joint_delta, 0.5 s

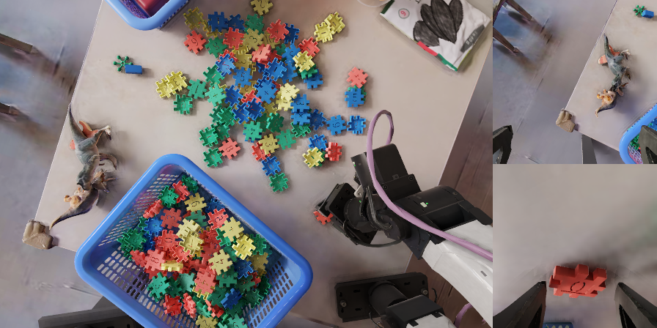R joints 12 96 44 -49 -18 61, 184 -217 20, -25 26 -93, -77 -64 2, 47. L joints 12 73 91 -80 6 12, 270 352 314, 48 1 -88, -1 -100 -1, 90. Camera 350 -29 550, -7 -5 -100, -12 -99 6

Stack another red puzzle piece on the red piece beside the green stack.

R673593764419580753499
